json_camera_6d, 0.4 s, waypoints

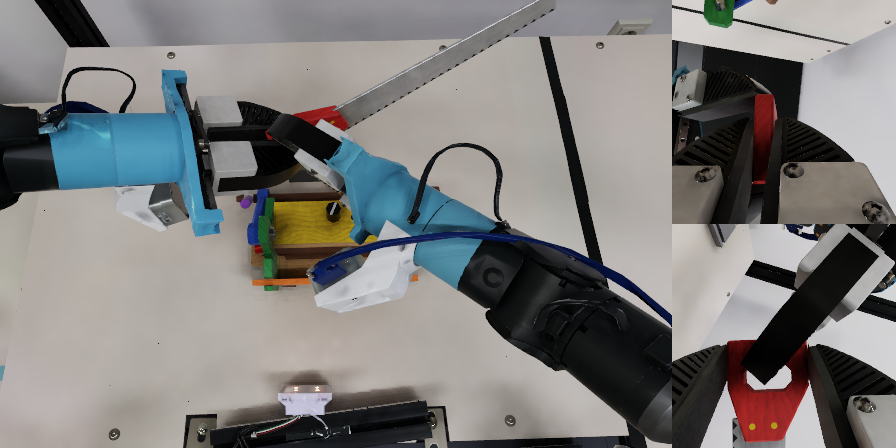R -34 -71 435, -72 -50 47, -37 -30 -88, 54. L -41 -77 440, 89 -11 45, -32 -85 42, 12. Camera 619, 0 -34 -94
{"right": {"position": [-0.034, -0.071, 0.435], "rotation": [-0.584, 0.811, -0.037, -0.366, -0.303, -0.880], "gripper": 0.054}, "left": {"position": [-0.041, -0.077, 0.440], "rotation": [-0.331, 0.521, 0.787, -0.323, -0.846, 0.424], "gripper": 0.012}}

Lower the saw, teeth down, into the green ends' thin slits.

{"right": {"position": [-0.034, -0.071, 0.435], "rotation": [-0.584, 0.811, -0.037, -0.366, -0.303, -0.880], "gripper": 0.068}, "left": {"position": [-0.041, -0.077, 0.440], "rotation": [-0.333, 0.518, 0.788, -0.321, -0.848, 0.421], "gripper": 0.000}}
